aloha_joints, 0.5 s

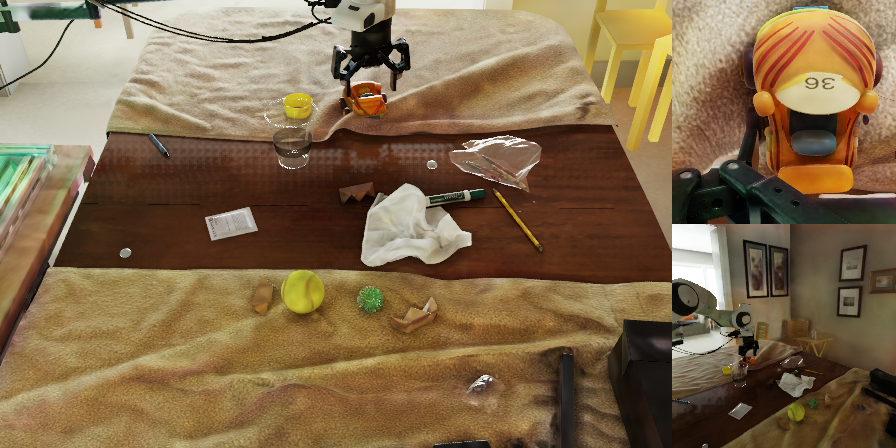R joints 43 69 -20 -51 20 117 103, 666 433 65, 2 0 -100, 97 25 2, 89. Camera 661 -840 834, -4 75 -66, 100 5 0
[0.757, 1.196, -0.352, -0.885, 0.348, 2.038, 1.801, 1.00]

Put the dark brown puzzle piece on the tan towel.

[0.663, 0.814, -0.276, -1.456, 0.243, 2.227, 0.897, 0.63]
